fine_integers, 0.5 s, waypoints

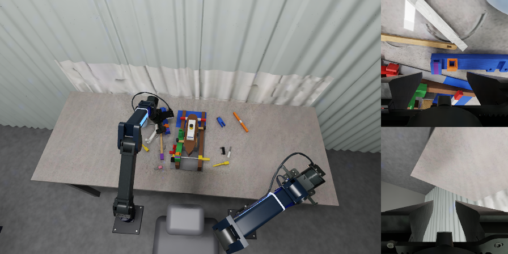R 138 -469 315, 32 -51 -80, 84 55 -1, 37. L 512 166 77, 10 -29 -95, 95 30 0, 81. Camera -82 -27 1173, 47 2 -88, 4 -100 0
13817,-46873,31460,12086,22465,-4184,3717,51167,16634,7704,16979,23209,-2637,8088

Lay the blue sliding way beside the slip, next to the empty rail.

13819,-46880,31472,12105,22458,-4176,3812,51321,16033,7499,16951,22950,-3026,8186
